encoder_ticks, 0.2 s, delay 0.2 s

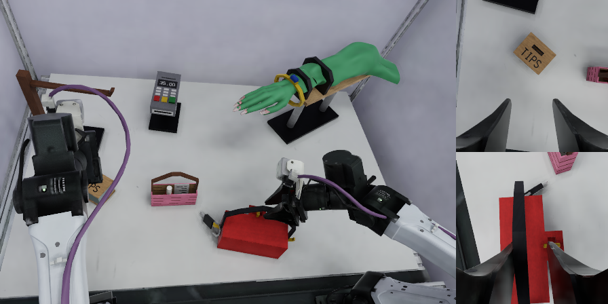R joints 35 63 48 -25 -32 -22, 204 -63 177, 23 82 -53, 96 -28 -2, 34. L joints 11 58 65 -48 3 1, 272 353 242, 75 10 -65, 14 -99 1, 46. Camera -118 200 859, 56 -21 -80, -11 -98 18
2448,2767,2600,1763,1685,1799,34,2172,2707,2788,1507,2086,2055,46

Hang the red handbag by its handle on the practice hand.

2476,2745,2634,1730,1688,1808,34,2172,2707,2788,1507,2086,2055,46
